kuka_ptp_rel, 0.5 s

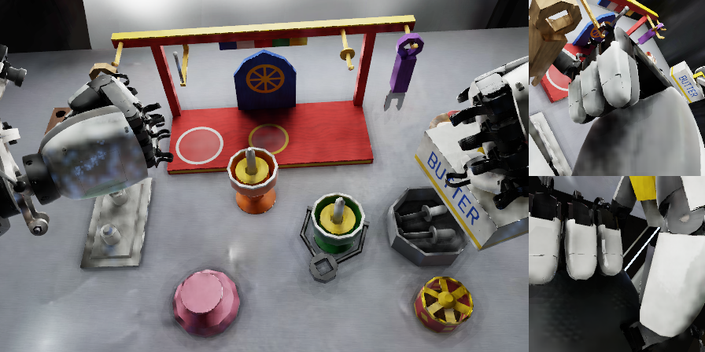R joints -14 -51 73 -113 78 -20, 401 -165 169, 0 0 -100, 34 -94 0, 18, tips 44 95 67, 46 50 72, 27 74 5, 40 74 -9, 51 73 -27. L joints 58 -67 89 36 -62 116, 540 212 109, 69 0 -72, 4 -100 4, 17, tips 36 -94 68, 35 -50 69, 12 -75 5, 24 -76 -10, 38 -78 -26. Camera 168 25 491, 56 3 -82, -2 -100 -5

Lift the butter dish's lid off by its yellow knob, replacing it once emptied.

R: GRIP(0.0)
L: PTP_REL {A1 -1.66, A2 -2.23, A3 3.84, A4 1.80, A5 0.20, A6 -2.51}
L: GRIP(0.0)
